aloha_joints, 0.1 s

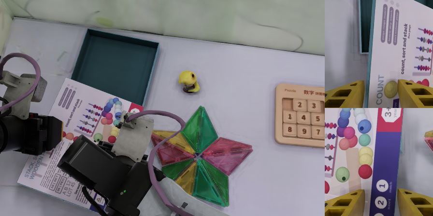R joints 63 100 63 -26 21 69, 232 102 75, 51 22 -84, -10 -95 -31, 34. L joints 17 71 43 -42 25 15, 264 237 97, 42 -32 -85, -11 -95 30, 35. Camera 56 -2 817, 35 4 -94, 11 -99 0
[0.298, 1.247, 0.759, -0.740, 0.437, 0.262, 0.37, 1.104, 1.748, 1.102, -0.458, 0.360, 1.203, 0.36]

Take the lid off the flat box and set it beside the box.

[0.380, 1.129, 0.654, -0.912, 0.538, 0.390, 0.36, 1.221, 1.664, 1.048, -0.443, 0.415, 1.354, 0.36]
